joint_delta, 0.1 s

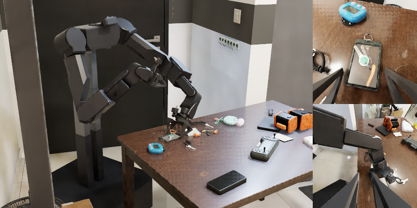R joints -26 9 29 -114 -39 14 75, 400 33 253, 42 73 -54, 87 -50 0, 26. L joints 57 -11 -75 38 17 -62 5, 496 -3 16, -10 -71 -70, -99 15 -1, 86. Camera 1364 -1482 802, -52 78 -34, 83 55 0

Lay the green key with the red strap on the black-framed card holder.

R500500500500500500500501 L498504497495500494501500
